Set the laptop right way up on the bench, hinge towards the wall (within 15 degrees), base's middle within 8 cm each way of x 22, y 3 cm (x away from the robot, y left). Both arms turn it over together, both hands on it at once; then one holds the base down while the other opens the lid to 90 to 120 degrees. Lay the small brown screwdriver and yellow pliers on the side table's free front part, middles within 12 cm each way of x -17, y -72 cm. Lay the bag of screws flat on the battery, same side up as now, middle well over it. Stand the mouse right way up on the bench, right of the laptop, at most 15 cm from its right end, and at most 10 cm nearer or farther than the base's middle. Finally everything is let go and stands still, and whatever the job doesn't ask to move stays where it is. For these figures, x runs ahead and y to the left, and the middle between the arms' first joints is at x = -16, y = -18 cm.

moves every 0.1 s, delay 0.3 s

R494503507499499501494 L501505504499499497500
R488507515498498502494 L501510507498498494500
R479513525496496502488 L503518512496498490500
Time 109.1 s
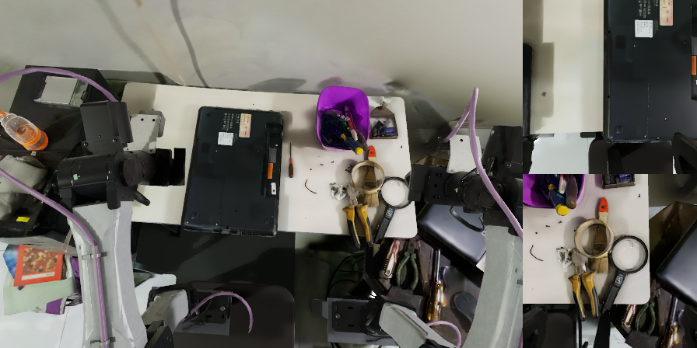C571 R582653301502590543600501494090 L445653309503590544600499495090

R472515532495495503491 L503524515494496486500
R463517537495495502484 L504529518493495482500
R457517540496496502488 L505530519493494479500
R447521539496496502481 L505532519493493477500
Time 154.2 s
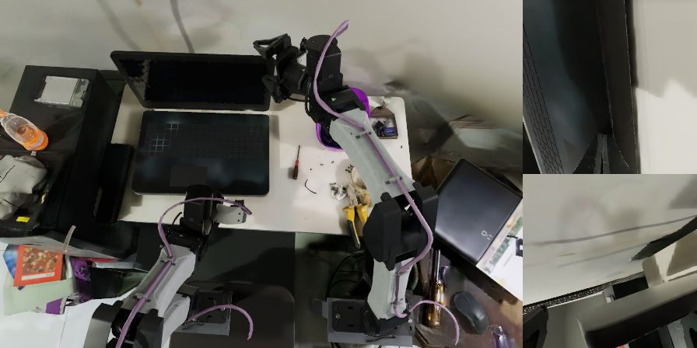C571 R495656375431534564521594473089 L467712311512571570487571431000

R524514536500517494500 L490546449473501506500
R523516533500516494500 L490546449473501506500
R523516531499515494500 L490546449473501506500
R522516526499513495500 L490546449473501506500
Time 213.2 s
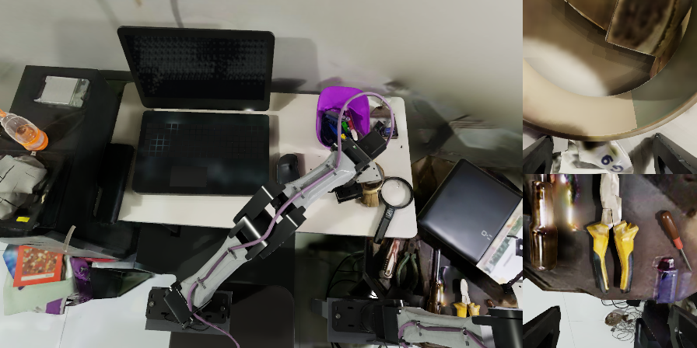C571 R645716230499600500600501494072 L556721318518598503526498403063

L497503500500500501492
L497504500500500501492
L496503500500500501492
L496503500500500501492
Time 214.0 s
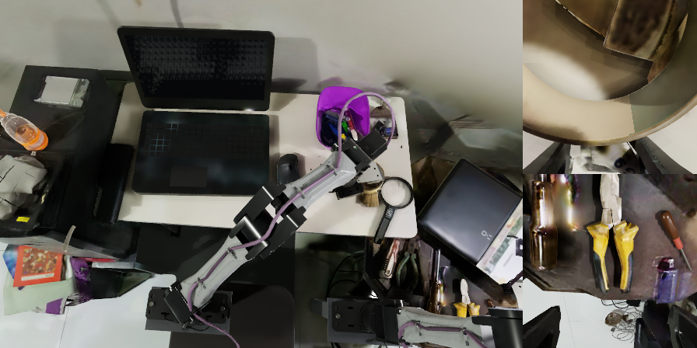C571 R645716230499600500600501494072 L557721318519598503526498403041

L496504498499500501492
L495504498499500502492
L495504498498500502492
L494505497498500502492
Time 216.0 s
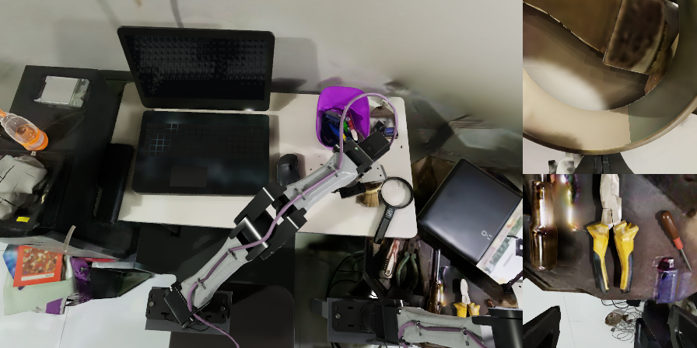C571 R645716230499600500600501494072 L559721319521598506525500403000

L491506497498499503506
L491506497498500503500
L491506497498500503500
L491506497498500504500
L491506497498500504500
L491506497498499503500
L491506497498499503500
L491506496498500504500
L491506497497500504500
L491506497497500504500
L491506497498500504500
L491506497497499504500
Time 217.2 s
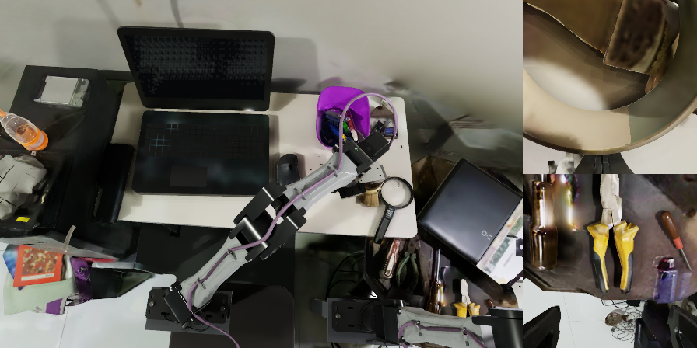C571 R645716230499600500600501494072 L559721319521598506525500403000

L491506497497499504500
L490500496498500504500
L488494496498500504500
L488488496497498504500
L487481496497496504500
L487481497498494503540
L493480498499493501540
L498482498500494500540
L501483500501496498540
L503482502502497497533
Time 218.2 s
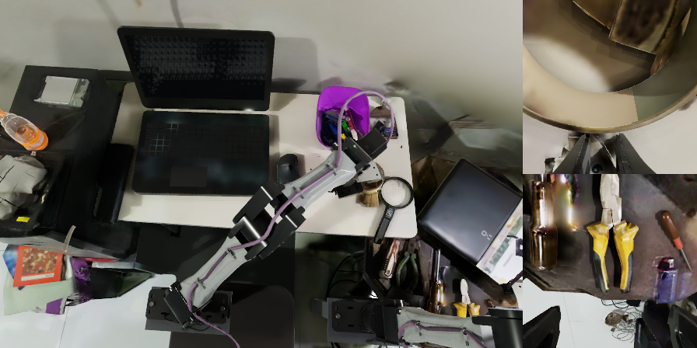C571 R645716230499600500600501494072 L555721318517599503528498404027

L504482502503498497513
L505482502503498497500
L505482502502499496500
L506481502502499496500
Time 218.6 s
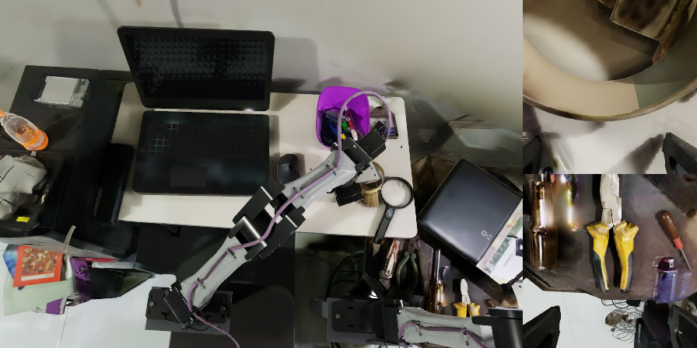C571 R645716230499600500600501494072 L554721317515599502531497405078

L506481502502499496500
L506482502502499496500
L505482502502499496500
L505483502502500496500
L505483502502500496500
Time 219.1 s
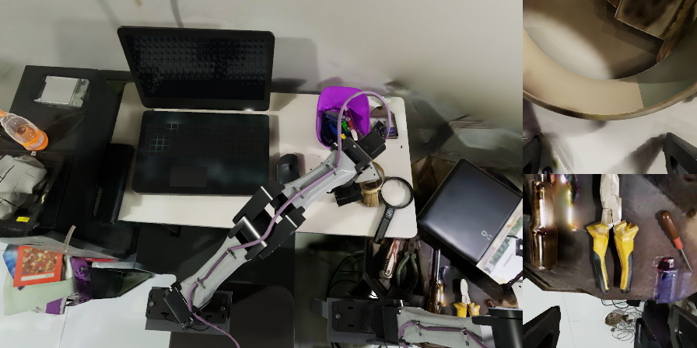C571 R645716230499600500600501494072 L554721318514599503532498405079

L506485502502501496500
L505488502502501497500
L505494501
L504498501
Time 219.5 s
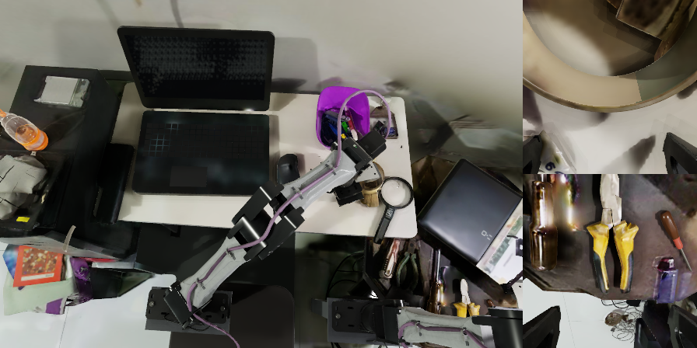C571 R645716230499600500600501494072 L554719318515599503533498406079

L503500501
L503499500
L503500500
L502501500
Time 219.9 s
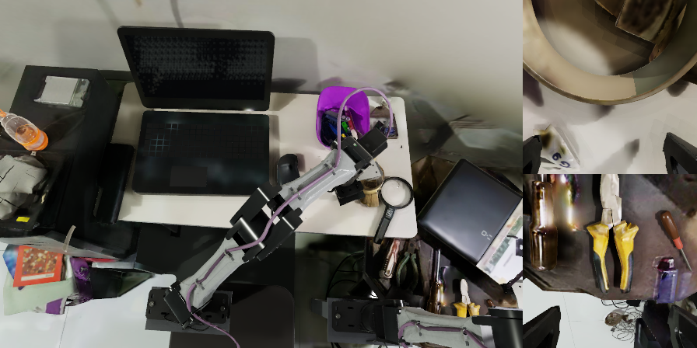C571 R645716230499600500600501494072 L554717318516599504533499406079

hold
L500502500
L500502499
L500502499
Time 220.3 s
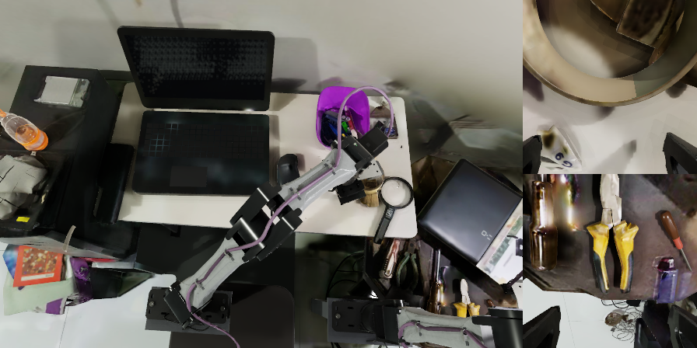C571 R645716230499600500600501494072 L554716318516599505533499406079

L500502499
L500502500
L497497497501499496500
L494492494503498491500
L487487495506489485495
L488477503510480477495
L491476516515465474492
L493480525518452473494
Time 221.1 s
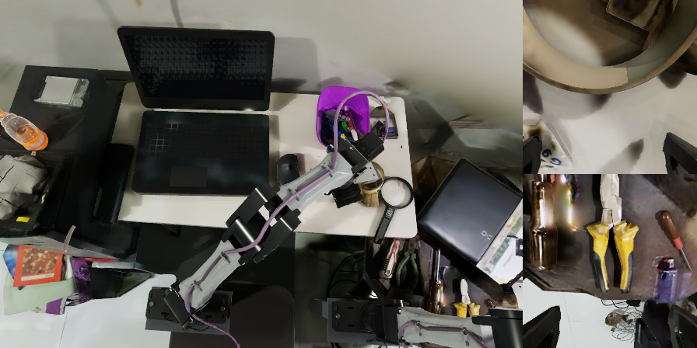C571 R645716230499600500600501494072 L551718315518598504533498406078

L497489531517445478494
L497495532516441483500
L501499532513450488500
L499503527510459491500
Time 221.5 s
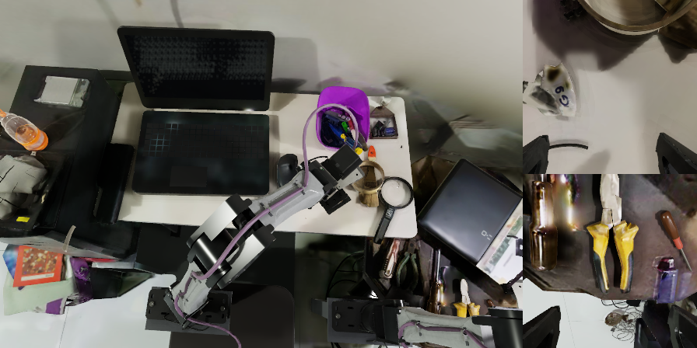C571 R645716230499600500600501494072 L544713314531593522559499419069

L495506521506472495500
L494510515503482498500
L496509510503489500500
L498506508503493500500
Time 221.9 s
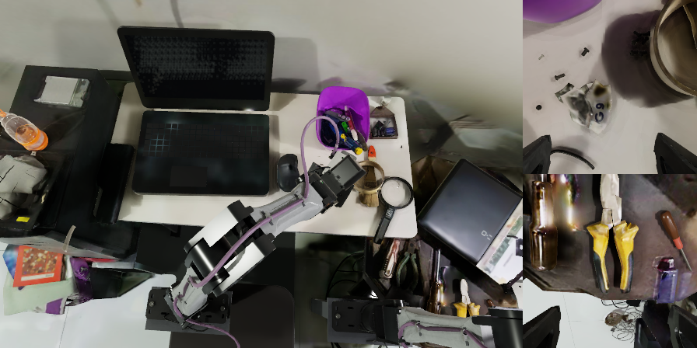C571 R645716230499600500600501494072 L544712320526586544587499451067

L499506508503495500500
L499506508502495500500
L499506505502496500500
L500504503
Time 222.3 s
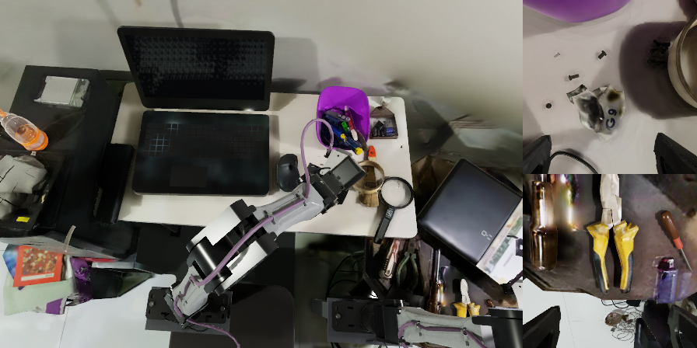C571 R645716230499600500600501494072 L543713321523585547591498459067

hold
hold
hold
L499502499
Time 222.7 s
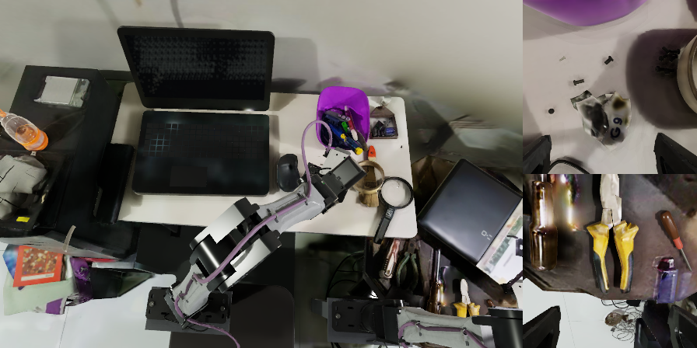C571 R645716230499600500600501494072 L543714323521584550593499463067

L499502499
L499502498
L499501498
L499501498
L499501499
L499501499
L500505500
L502509501
L503514502
L505516503
L505514503
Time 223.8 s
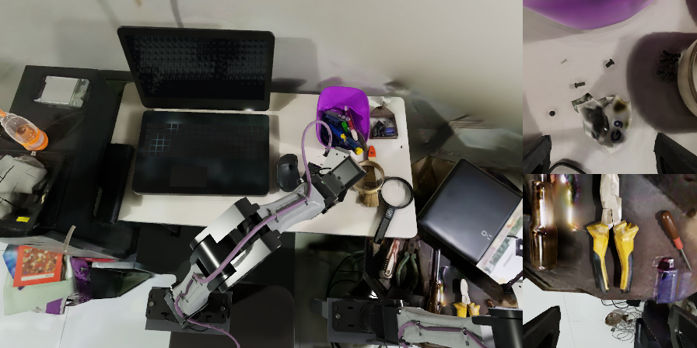C571 R645716230499600500600501494072 L543714324521584550593499463067

L505510503
L505506503
L504505502
L502504501
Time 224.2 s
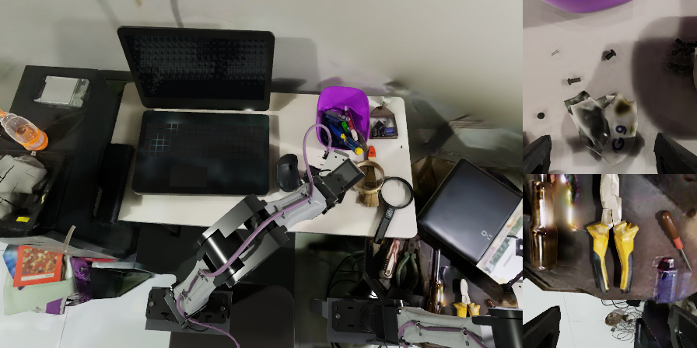C571 R645716230499600500600501494072 L543719324520585549593500463067

L501503500
L501503500
L500503499
L500503499
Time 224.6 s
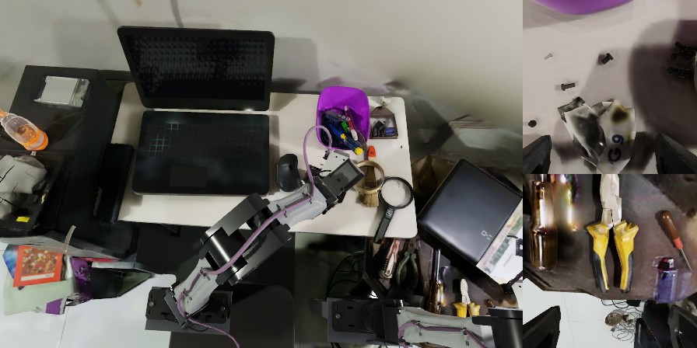C571 R645716230499600500600501494072 L544721325521584550593499463067

L499502499
L499502499
L499502499
L499502499
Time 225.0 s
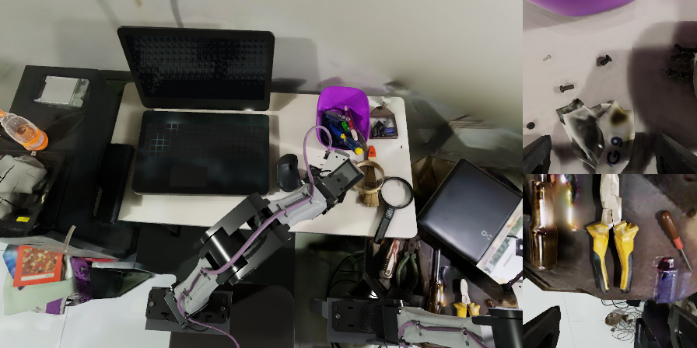C571 R645716230499600500600501494072 L544721325521584550593499463067

L499502498
L499502498
L499502498
L499502499
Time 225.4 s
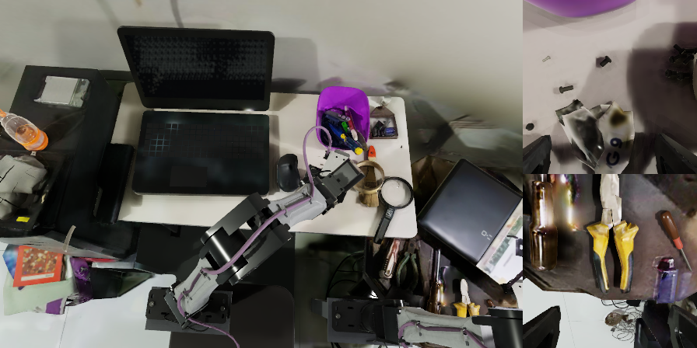C571 R645716230499600500600501494072 L544721325521584551593499463067

L499502499499501501495
L499502499499501501495
L499502499499501501492
L499501499499500501492
L498501499499500502492
L498501499499500502492
L498501499500500502492
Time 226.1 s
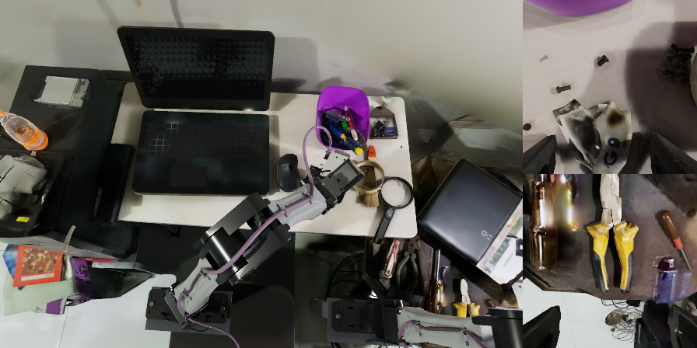C571 R645716230499600500600501494072 L545721325522584550593498462058

L498501500500500502492
L498501500500500501492
L497501501500499501492
L498501500500500501492
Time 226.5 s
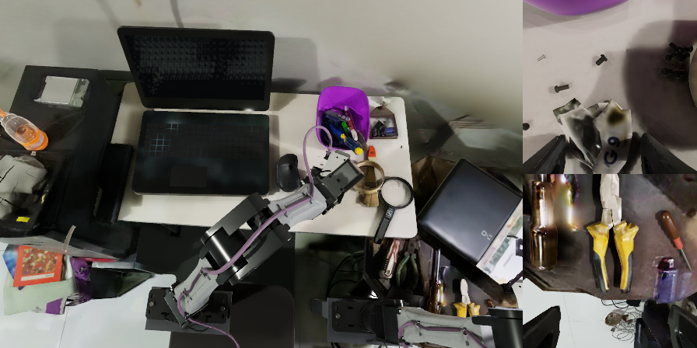C571 R645716230499600500600501494072 L545721324522584550592498462047

L498501500500500501492
L498501500500500501492
L499501500500499501492
L499501500500499500492
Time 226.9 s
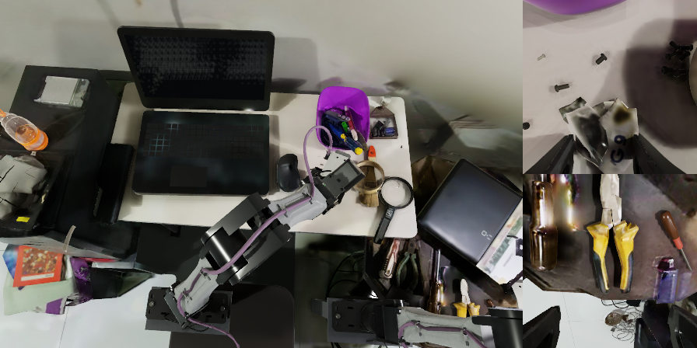C571 R645716230499600500600501494072 L545721324522584550592498462037

L500501499499500500492
L500502499499500500492
L500502499499500500506
hold
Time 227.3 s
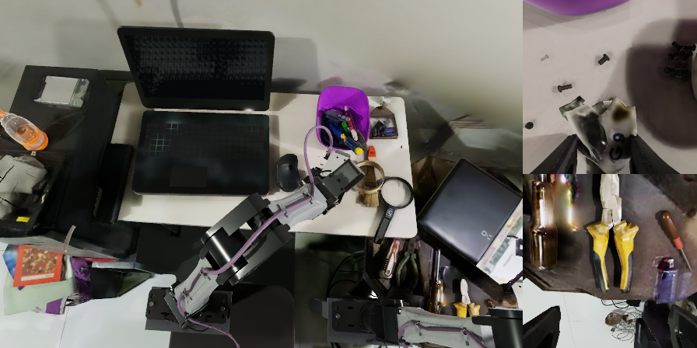C571 R645716230499600500600501494072 L544721325521584550592500462033

hold
hold
hold
hold
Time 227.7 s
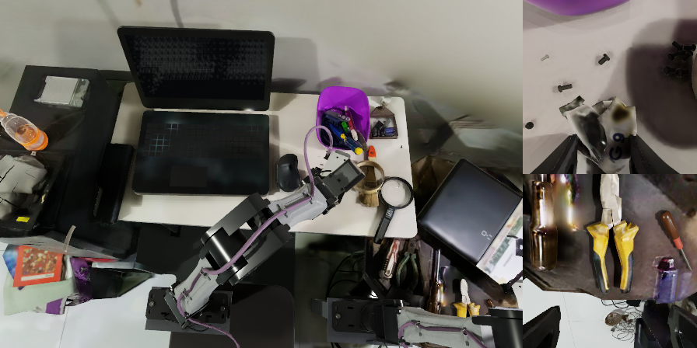C571 R645716230499600500600501494072 L544721325521584550592500462033

L500498499
L500494499
L500490497
L500486496
L499483495
L499481494
L499481494
L500482496501500497500
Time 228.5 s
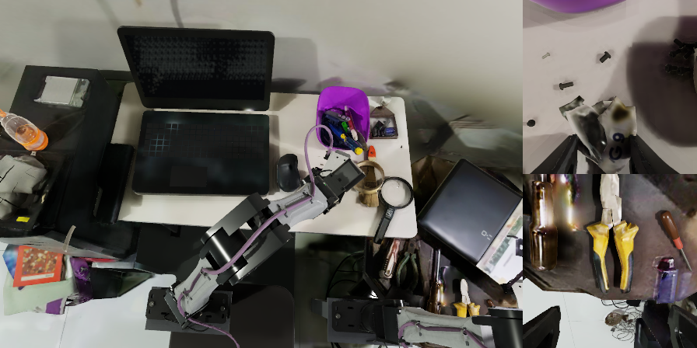C571 R645716230499600500600501494072 L544721324520585549592500462033

L501483498502499497506
L501482499502499496500
L501482499502499496506
L501483499502499496500
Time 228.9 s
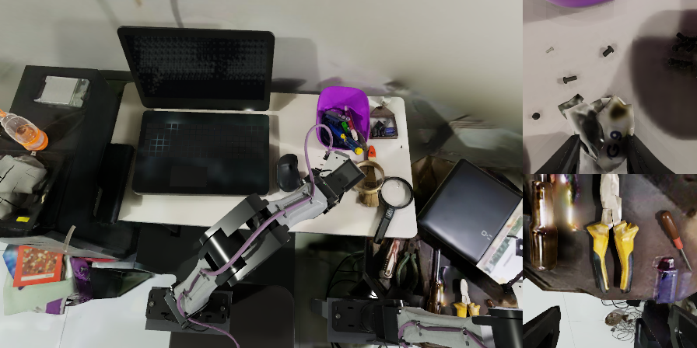C571 R645716230499600500600501494072 L543721323519586548592501462029

L502484500502499496506
L506484503503500496500
L508485505503500495506
L509487505503500496500
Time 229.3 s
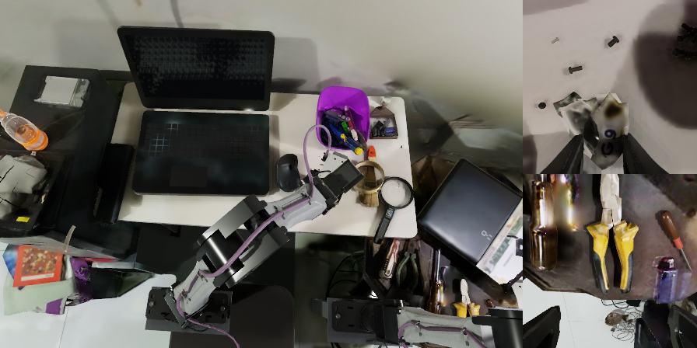C571 R645716230499600500600501494072 L542720322518586547593502462025

L508491504503500496506
L507494504502500497500
L506495504502501498506
L504495503
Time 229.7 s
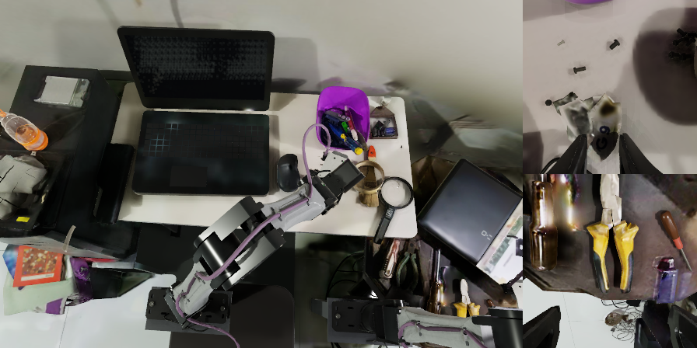C571 R645716230499600500600501494072 L541718322518586548593501463021

L504496503501500499506
L503496502
L502497502501500499506
hold
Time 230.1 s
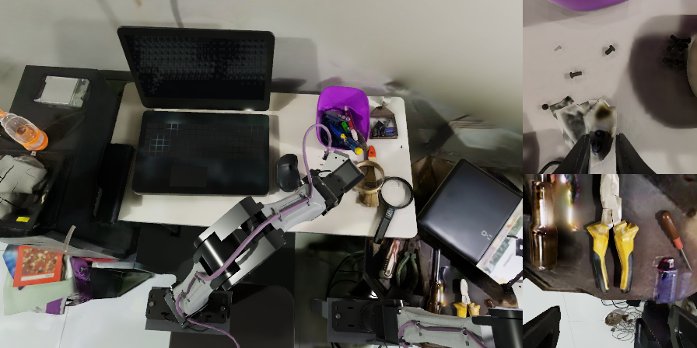C571 R645716230499600500600501494072 L542717322520585549593500463015

L499501500500500500506
L498502499
L498502499500500501506
L498502499
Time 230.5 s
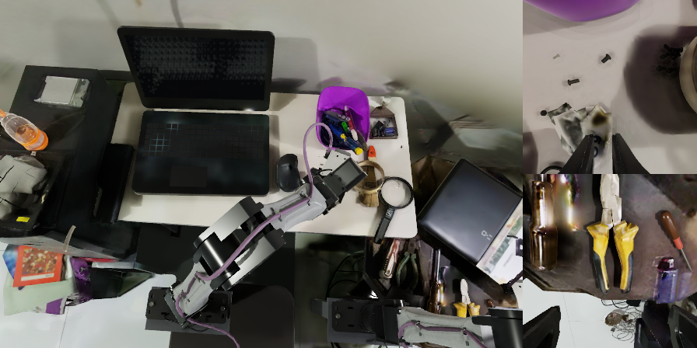C571 R645716230499600500600501494072 L543716323521584550593499463012

L498502499500500501506
L498502499
L498502499500500501506
L498502499
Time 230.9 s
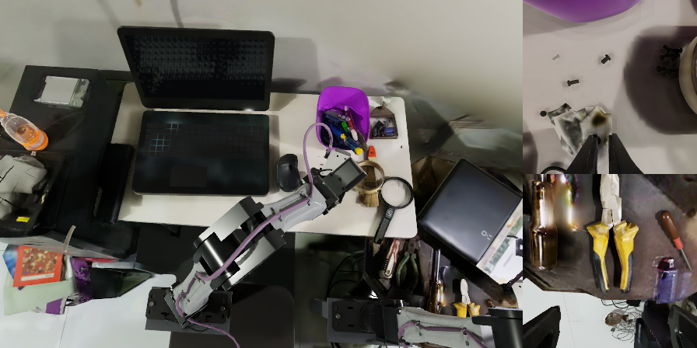C571 R645716230499600500600501494072 L544716323521584550593499463006

L498502499500500501506
L498502499
L499501500500500501506
hold
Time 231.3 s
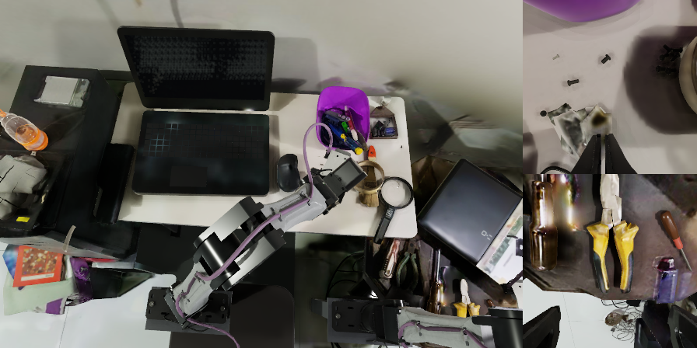C571 R645716230499600500600501494072 L544716323521584550593499463002

hold
L498495496497506501514
L496490493495511502508
L491485484490524507515
L487483477485535511510
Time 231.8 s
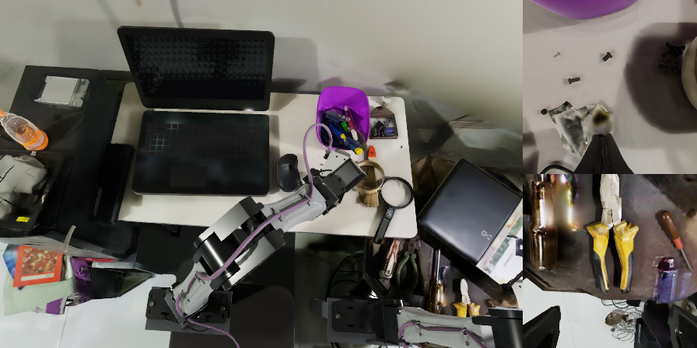C571 R645716230499600500600501494072 L543717323521584550593499463003

L485487476483545516519
L487491477482552518513
L491494478484557518517
L491499478484560518511
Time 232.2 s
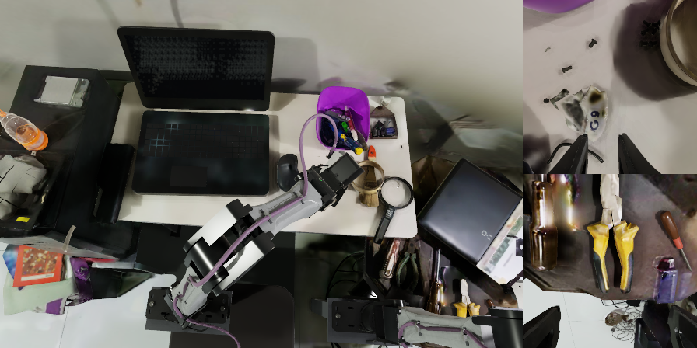C571 R645716230499600500600501494072 L542712319524588541585501448019

L490509478487562521516
L486515478489562523511
L484517480491562523515
L484516484492562523510
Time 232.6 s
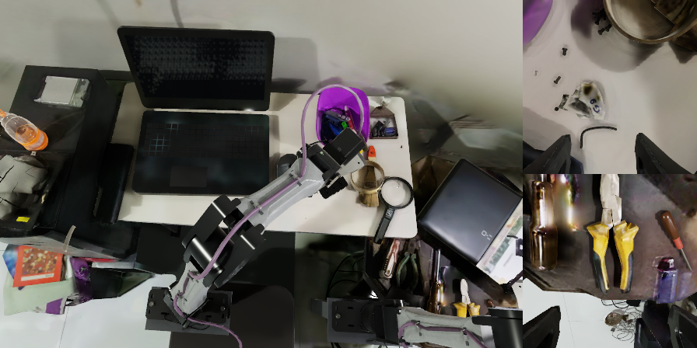C571 R645716230499600500600501494072 L542703318526595519544506411044

L488519491494562521509
L490522497497562519505
L493525504500563516500
L496527509502563514500
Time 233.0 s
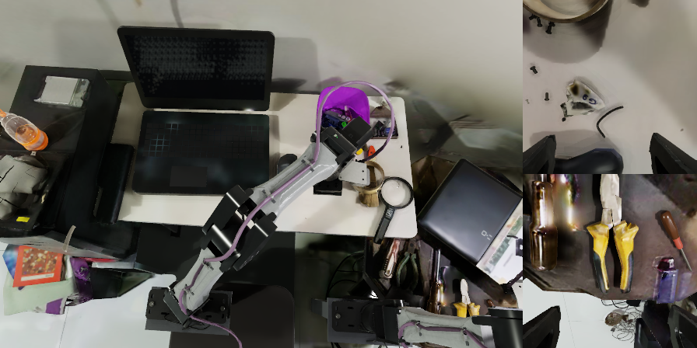C571 R645716230499600500600501494072 L541703317515599507494508400061

L499527512503560512500
L501527514504557512500
L500526511502547511500
L500524510501537509500
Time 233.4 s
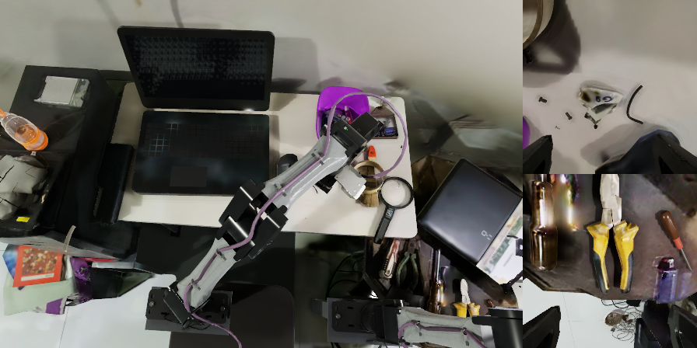C571 R645716230499600500600501494072 L542706322504600508434509426065

L499521504499524507500
L498518499497514505500
L498517497496508504500
L498517496495504503500
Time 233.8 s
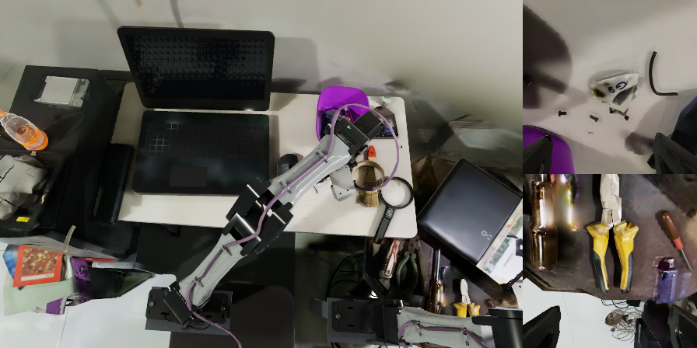C571 R645716230499600500600501494072 L543709326501599514409507458065

L497517495494503503500
L497517495494502503500
L497515494494501503500
L497510493495500502500
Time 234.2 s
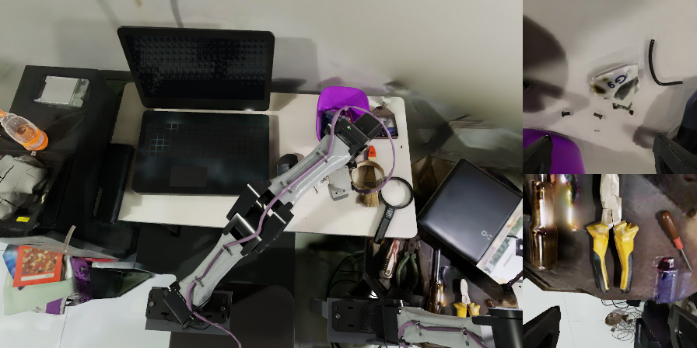C571 R645716230499600500600501494072 L543709328501599516405506469065

L498504495497500501500
L499499497
L499499498
hold
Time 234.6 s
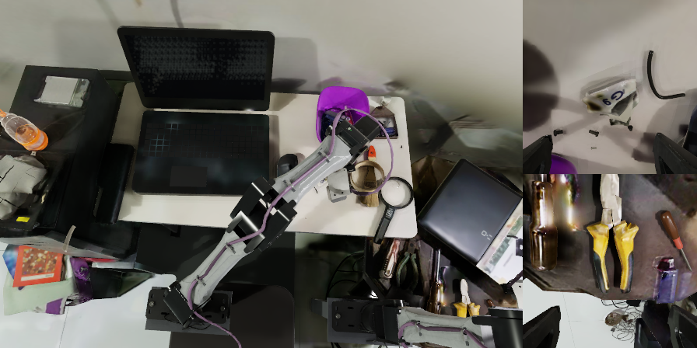C571 R645716230499600500600501494072 L542714327498599513404502471065

hold
hold
L499505500
L500512500
